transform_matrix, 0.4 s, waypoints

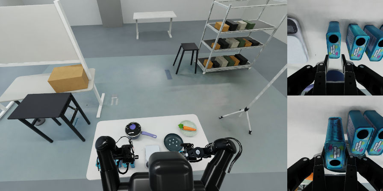R 279 -247 120, 28 -1 -96, 4 100 0, 36. L 280 195 138, 27 0 -96, -2 100 0, 31. Camera -77 63 1296, 69 0 -73, -3 -100 -3
right matrix: -0.961 0.042 0.275 0.279 0.040 0.999 -0.012 -0.247 -0.275 -0.001 -0.961 0.120; gripper: 0.036
left matrix: -0.962 -0.023 0.273 0.280 -0.023 1.000 0.004 0.195 -0.273 -0.003 -0.962 0.138; gripper: 0.031

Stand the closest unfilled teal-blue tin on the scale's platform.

right matrix: -0.963 0.040 0.268 0.278 0.038 0.999 -0.014 -0.249 -0.268 -0.004 -0.963 0.088; gripper: 0.000
left matrix: -0.962 -0.018 0.274 0.277 -0.018 1.000 0.001 0.193 -0.274 -0.004 -0.962 0.128; gripper: 0.059
